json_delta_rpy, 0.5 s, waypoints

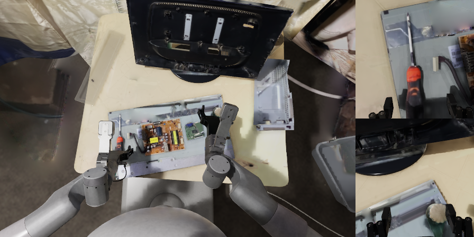R 383 -173 118, 81 -10 -58, -18 -98 -8, 70. L 252 168 71, 46 2 -89, 3 -100 0, 70. Camera 187 -34 938, 20 -1 -98, 0 -100 1

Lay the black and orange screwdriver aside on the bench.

{"right": {"position": {"x": -58.0, "y": -18.5, "z": -39.8}, "rotation": {"roll": -3.3, "pitch": 9.5, "yaw": -5.4}}, "left": {"position": {"x": -0.1, "y": -0.1, "z": -0.2}}}
